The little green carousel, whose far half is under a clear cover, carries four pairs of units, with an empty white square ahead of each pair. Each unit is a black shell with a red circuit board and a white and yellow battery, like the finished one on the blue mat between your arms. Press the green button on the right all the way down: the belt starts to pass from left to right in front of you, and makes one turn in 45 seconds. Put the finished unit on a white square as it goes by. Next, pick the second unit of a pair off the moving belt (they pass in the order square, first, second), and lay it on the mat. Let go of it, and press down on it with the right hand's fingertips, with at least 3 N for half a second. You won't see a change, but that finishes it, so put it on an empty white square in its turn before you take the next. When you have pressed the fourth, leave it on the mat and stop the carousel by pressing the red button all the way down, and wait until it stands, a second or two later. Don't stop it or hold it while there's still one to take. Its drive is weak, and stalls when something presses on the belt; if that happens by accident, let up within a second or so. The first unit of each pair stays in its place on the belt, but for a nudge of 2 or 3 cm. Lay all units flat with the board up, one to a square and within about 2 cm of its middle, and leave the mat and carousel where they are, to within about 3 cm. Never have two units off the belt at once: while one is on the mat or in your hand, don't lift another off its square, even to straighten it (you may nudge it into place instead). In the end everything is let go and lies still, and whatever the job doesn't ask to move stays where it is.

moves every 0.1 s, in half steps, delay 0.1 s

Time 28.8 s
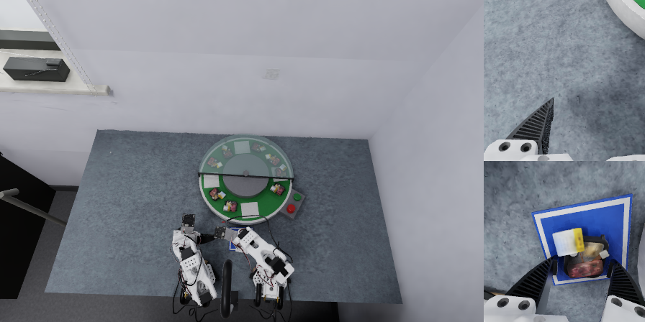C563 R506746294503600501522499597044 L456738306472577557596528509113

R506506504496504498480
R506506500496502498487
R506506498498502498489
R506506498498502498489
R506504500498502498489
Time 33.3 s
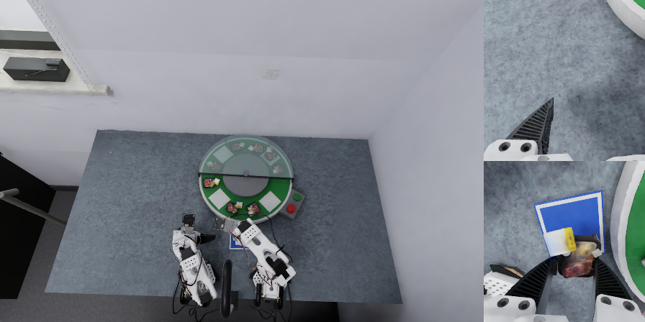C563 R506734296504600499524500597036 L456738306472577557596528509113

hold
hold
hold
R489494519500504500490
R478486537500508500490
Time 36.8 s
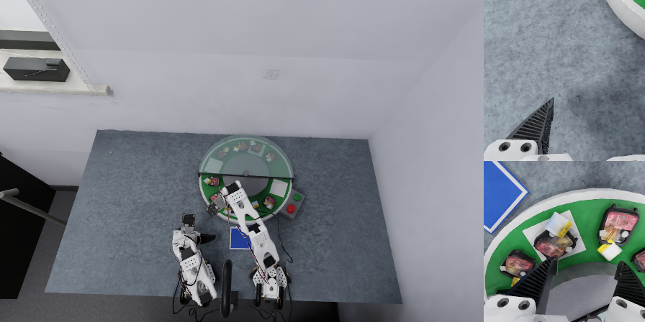C563 R496731325501600507429496570057 L456738306472577557596528509113

R502506498
R502506498
R502506498
R502506500
R502504500
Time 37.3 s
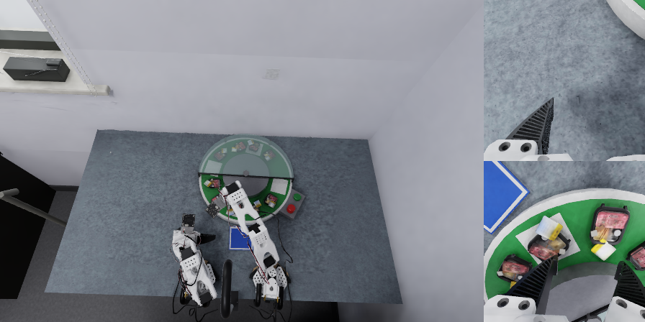C563 R497731325501600507429496570057 L456738306472577557596528509113

hold
hold
hold
hold
hold
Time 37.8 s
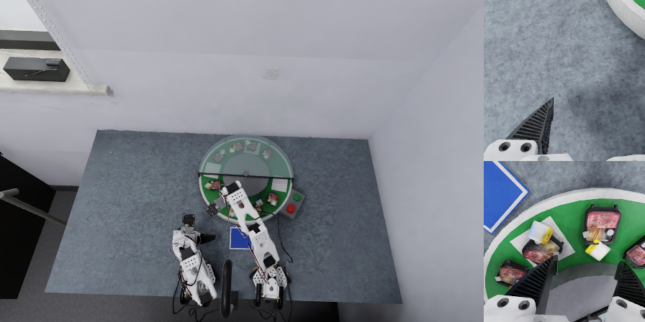C563 R497731325501600507429496570057 L456738306472577557596528509113

hold
hold
hold
hold
hold
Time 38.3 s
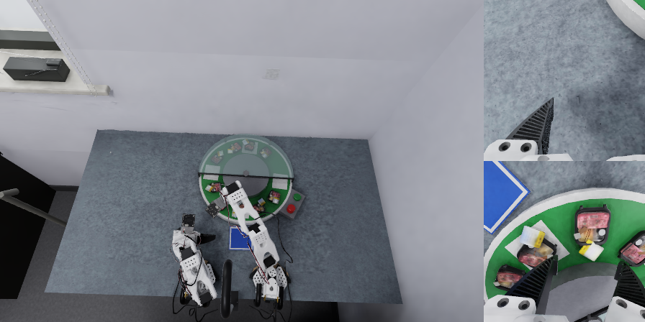C563 R497731325501600507429496570057 L456738306472577557596528509113

hold
hold
hold
hold
hold
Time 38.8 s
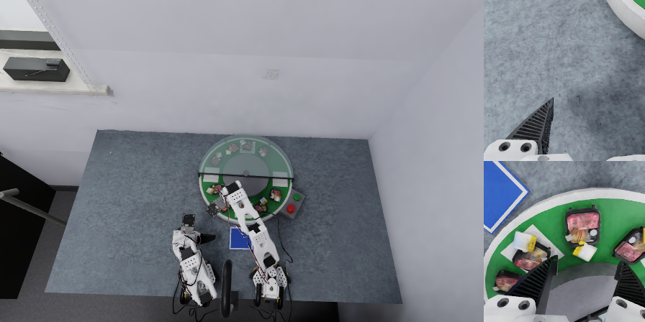C563 R497731325501600507429496571057 L456738306472577557596528509113

hold
hold
hold
hold
hold
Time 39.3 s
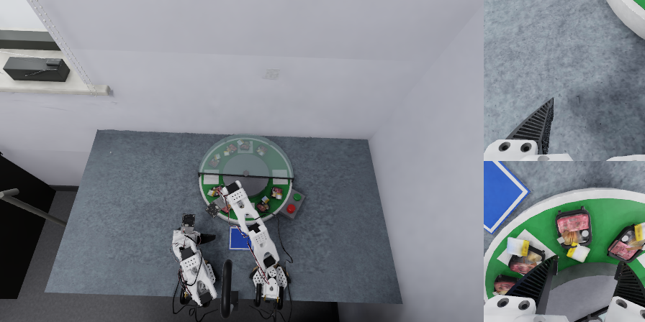C563 R497731325501600507429496571057 L456738306472577557596528509113

hold
hold
hold
hold
hold
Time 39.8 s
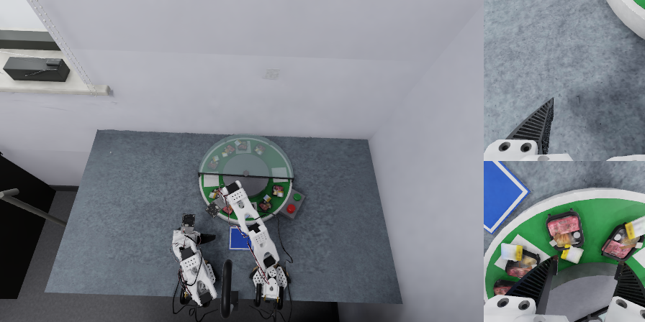C563 R497731325501600507429496571057 L456738306472577557596528509113

hold
hold
hold
hold
hold
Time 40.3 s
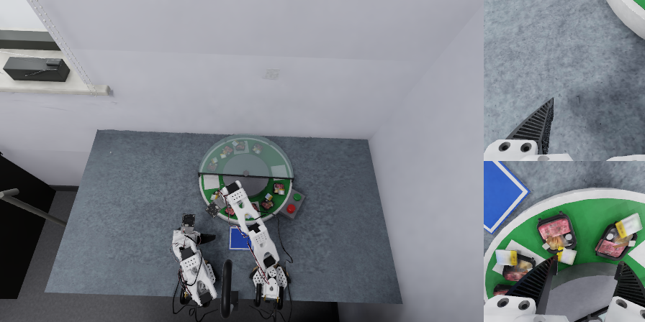C563 R497731325501600507429496571057 L456738306472577557596528509113

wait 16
R500512498496502498500
R500526498492506496500
R504534496492502496500
R506532496496498498500
R508528494498494498500
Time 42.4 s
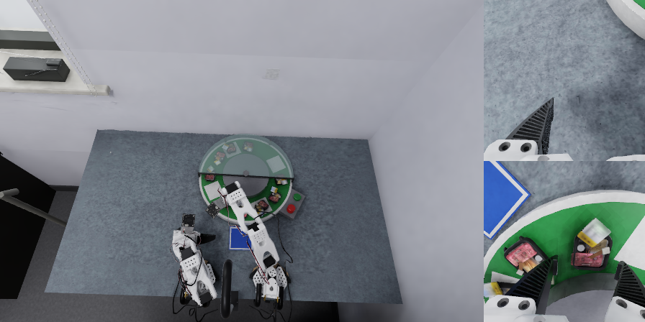C563 R498738324505600500430504571057 L456738306472577557596528509113

R508518498502492500500
R502506502502492502494
R498500504500494500494
R496500506500494500488
R494504508498492500491
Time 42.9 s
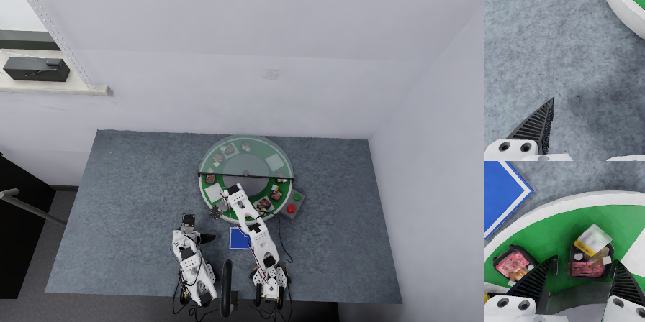C563 R498739325504600503425501567050 L456738306472577557596528509113

R500502502498492498476
R504502498498492500480
R506496496498492500487
R508486496500492500490
R506478496500496500490
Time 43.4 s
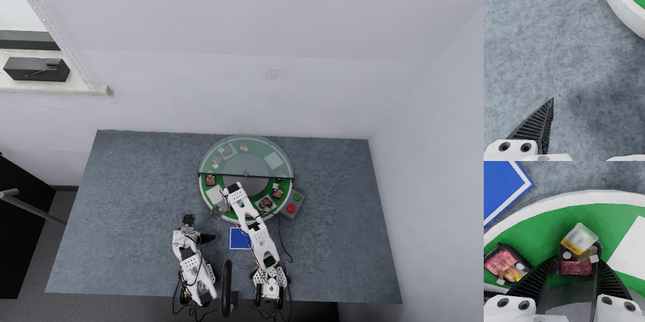C563 R499739325504600502420502560037 L456738306472577557596528509113

R502468500502500500490
R498464502504500502490
R496466504510500506490
R498480502506500504490
R498488502
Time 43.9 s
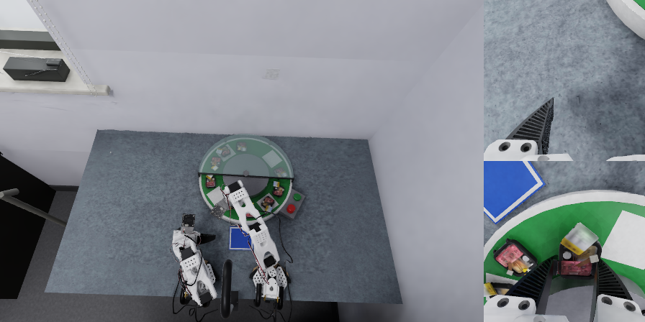C563 R499733325503600504420500560037 L456738306472577557596528509113

R500496500
R500496500
hold
R500496502
hold
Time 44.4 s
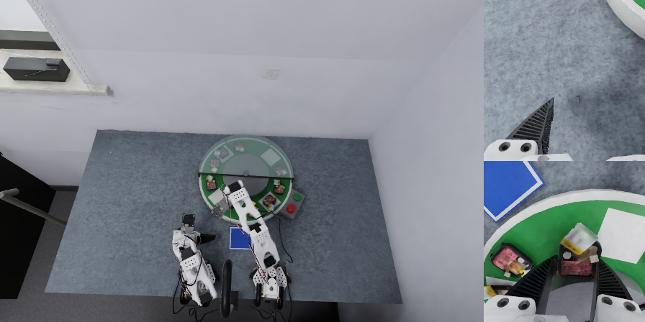C563 R499733325503600503420501560037 L456738306472577557596528509113

hold
hold
hold
hold
hold
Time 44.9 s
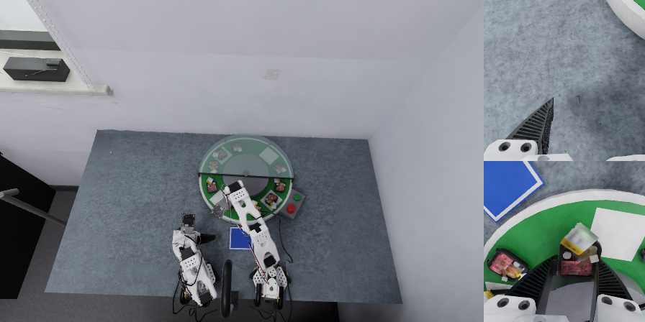C563 R499733325503600503420501560037 L456738306472577557596528509113

R505498484
R510498465500498500490
R521500433498494498490
R528500411498492498490
R530504401498492498490
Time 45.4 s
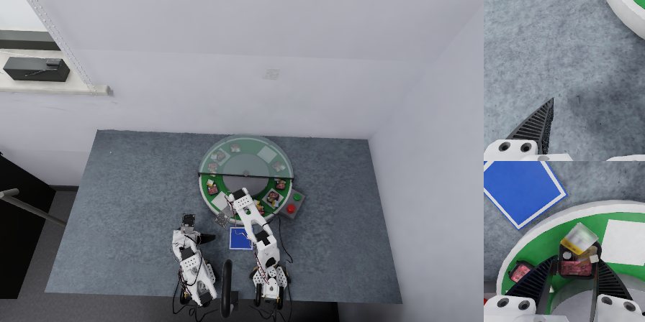C563 R505732313504600503419502559037 L456738306472577557596528509113

R528508401498492498490
R521518423498494498490
R514528445
R505540472
R500548490
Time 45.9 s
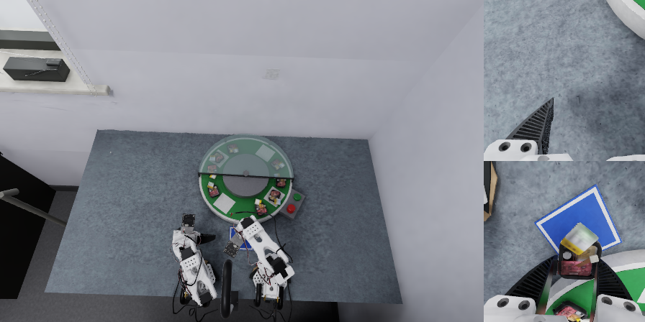C563 R510737297504600503417502556037 L456738306472577557596528509113

R500544496
R502542492
R502530494
R502520492
R502510492498498498517
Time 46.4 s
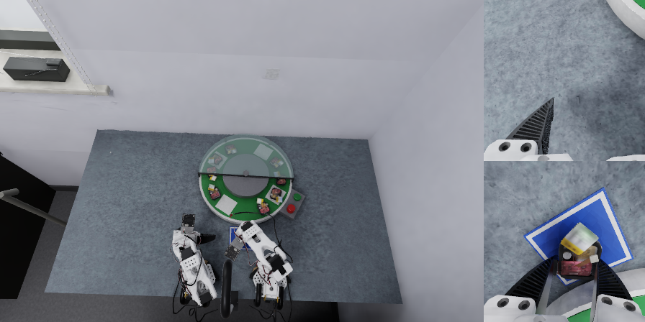C563 R509744298503600504417500556037 L456738306472577557596528509113

R506508490498498498517
R506498492498498498513
R504488494
R502482498
R500478498
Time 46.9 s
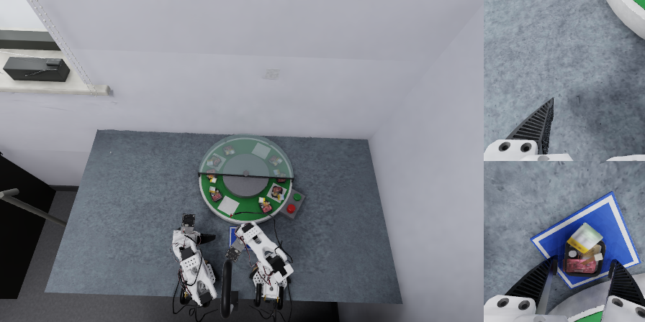C563 R511744295505600502417504556052 L456738306472577557596528509113

R486486509500498500473
R475496521502498502473
R473506521500500500460
R473510519498498498471
R481512513498498498484
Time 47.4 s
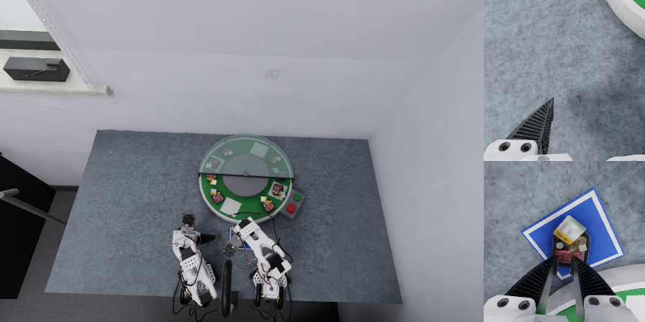C563 R507742300505600502417503555000 L456738306472577557596528509113

R492516502
R500516494
R505518486
R503514488
R504510490
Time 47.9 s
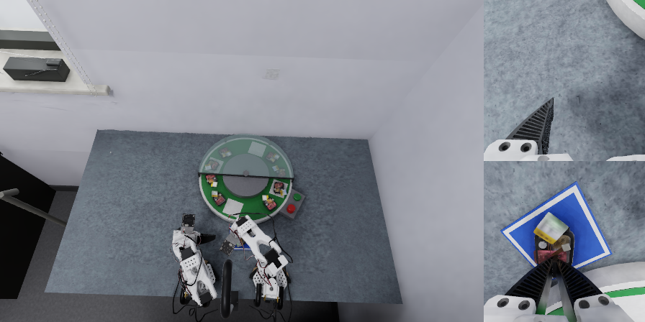C563 R505744301502600506417499555000 L456738306472577557596528509113

R504510490496500496500
R504510490496500496500
R504510490496498496500
R502510490496498496500
R502510490494500496500
